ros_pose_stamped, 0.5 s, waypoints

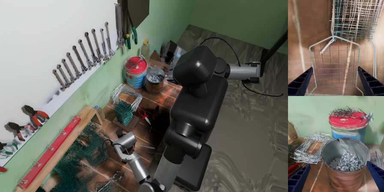R 247 -311 243, 94 26 -24, 26 -97 -2, 103. L 236 312 56, 0 0 -100, 9 -100 0, 84. Camera 41 475 1211, 25 -46 -85, -88 -48 0
right_pose: {position: {x: 0.2471, y: -0.3107, z: 0.2432}, orientation: {x: -0.782, y: -0.095, z: -0.609, w: 0.089}}
right_gripper: {position: 0.1034}
left_pose: {position: {x: 0.2363, y: 0.3116, z: 0.0562}, orientation: {x: -0.999, y: -0.045, z: 0.002, w: 0.001}}
left_gripper: {position: 0.0842}

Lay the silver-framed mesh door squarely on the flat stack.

left_pose: {position: {x: 0.3234, y: 0.2807, z: 0.0486}, orientation: {x: -1.000, y: 0.000, z: -0.001, w: 0.002}}
left_gripper: {position: 0.0731}
